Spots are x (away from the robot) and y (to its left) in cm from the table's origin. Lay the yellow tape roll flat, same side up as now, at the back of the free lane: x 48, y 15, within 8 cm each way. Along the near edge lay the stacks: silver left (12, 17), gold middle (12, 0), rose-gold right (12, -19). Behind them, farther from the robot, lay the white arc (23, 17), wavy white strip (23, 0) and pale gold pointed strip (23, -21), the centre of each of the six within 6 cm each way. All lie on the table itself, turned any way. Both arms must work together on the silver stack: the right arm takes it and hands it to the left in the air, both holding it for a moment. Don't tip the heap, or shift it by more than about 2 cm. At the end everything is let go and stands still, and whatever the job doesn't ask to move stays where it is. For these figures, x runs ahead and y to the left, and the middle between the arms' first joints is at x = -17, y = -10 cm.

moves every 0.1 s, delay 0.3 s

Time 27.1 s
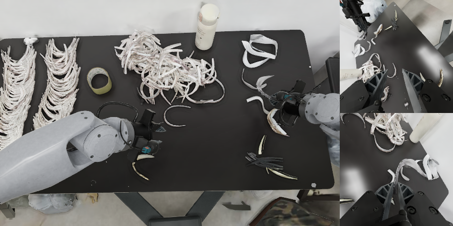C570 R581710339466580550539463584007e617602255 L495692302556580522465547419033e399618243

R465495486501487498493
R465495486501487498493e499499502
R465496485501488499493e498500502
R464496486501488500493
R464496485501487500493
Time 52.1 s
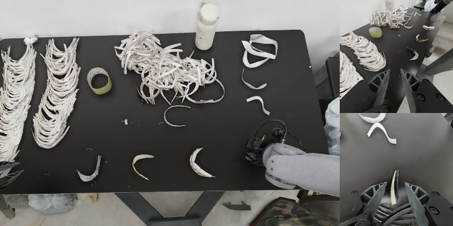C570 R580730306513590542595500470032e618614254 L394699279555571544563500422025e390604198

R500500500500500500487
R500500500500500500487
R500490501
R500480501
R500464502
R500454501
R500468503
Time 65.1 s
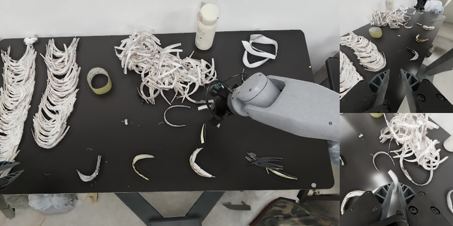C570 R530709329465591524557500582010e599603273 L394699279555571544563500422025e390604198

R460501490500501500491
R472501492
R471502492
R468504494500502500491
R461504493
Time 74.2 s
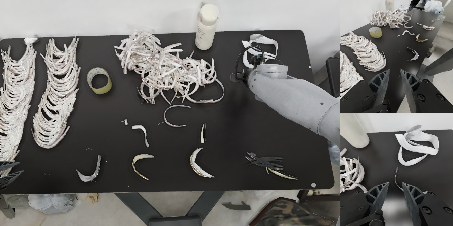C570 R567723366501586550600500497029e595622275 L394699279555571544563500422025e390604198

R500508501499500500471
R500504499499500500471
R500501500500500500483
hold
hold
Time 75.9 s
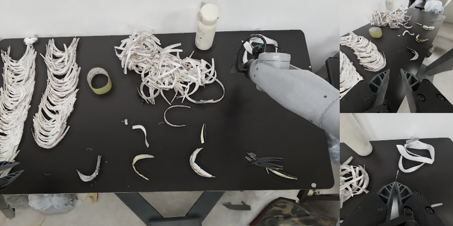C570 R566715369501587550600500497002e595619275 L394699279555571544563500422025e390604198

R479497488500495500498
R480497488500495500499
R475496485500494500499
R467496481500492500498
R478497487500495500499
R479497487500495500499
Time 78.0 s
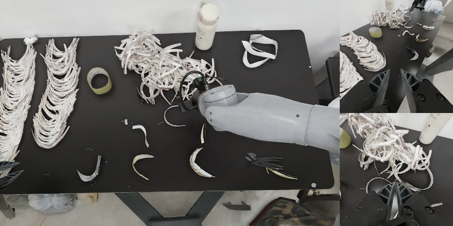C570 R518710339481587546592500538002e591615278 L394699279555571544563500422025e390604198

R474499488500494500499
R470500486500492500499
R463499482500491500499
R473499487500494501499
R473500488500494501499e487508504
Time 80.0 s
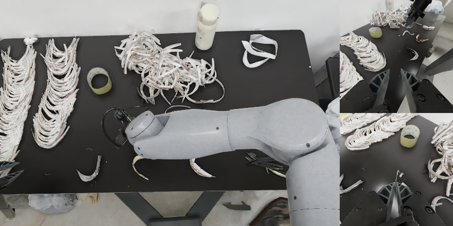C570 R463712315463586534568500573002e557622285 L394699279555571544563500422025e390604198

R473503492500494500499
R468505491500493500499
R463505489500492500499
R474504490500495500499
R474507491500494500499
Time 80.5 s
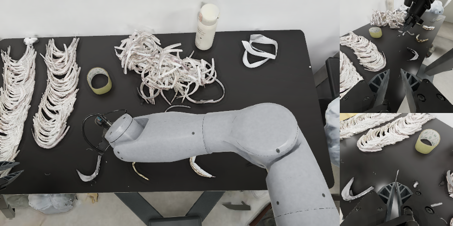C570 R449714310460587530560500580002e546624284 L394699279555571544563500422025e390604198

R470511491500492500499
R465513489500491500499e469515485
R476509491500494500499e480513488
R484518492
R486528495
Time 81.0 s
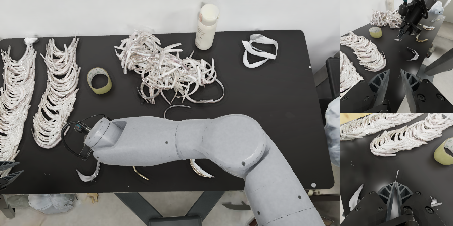C570 R434717306457587525549500587002e533628279 L394699279555571544563500422025e390604198

R491522495
R495514495
R499513499
R500511499500500500523e499512494
R500504498500500500523e501508497
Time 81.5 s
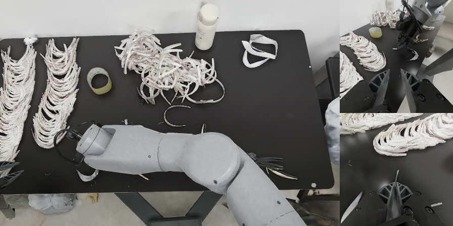C570 R427726303456587523546500589002e524635273 L394699279555571544563500422025e390604198

R499501498499501501516
hold
hold
hold
hold
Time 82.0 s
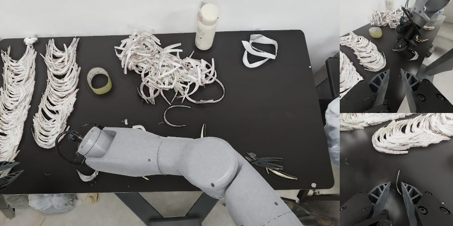C570 R427729303456587523546500589023e524637271 L394699279555571544563500422025e390604198

R502492499
R505484498
R512469494
R519458492
R521451492
R522449493e536483517
R513468496e522492509
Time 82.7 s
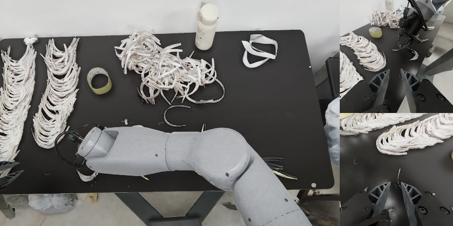C570 R430721300456587523547500588023e530634276 L394699279555571544563500422025e390604198

R504488499
hold
hold
hold
hold
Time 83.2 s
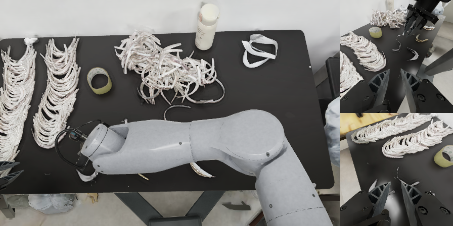C570 R437706298455586523546500589023e541628282 L394699279555571544563500422025e390604198

hold
hold
hold
hold
hold
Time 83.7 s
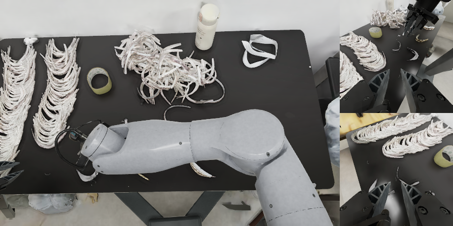C570 R437706298455586523546500589023e541628282 L394699279555571544563500422025e390604198

hold
hold
hold
hold
hold
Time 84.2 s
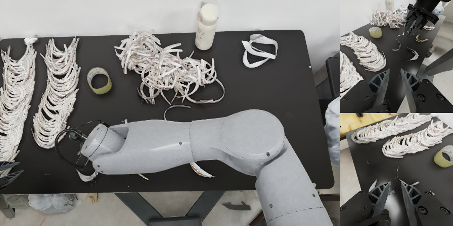C570 R437706298455586523546500589023e541628282 L394699279555571544563500422025e390604198

hold
hold
hold
hold
hold
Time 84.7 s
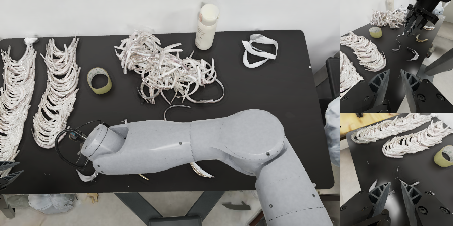C570 R437706298455586523546500589023e541628282 L394699279555571544563500422025e390604198

done
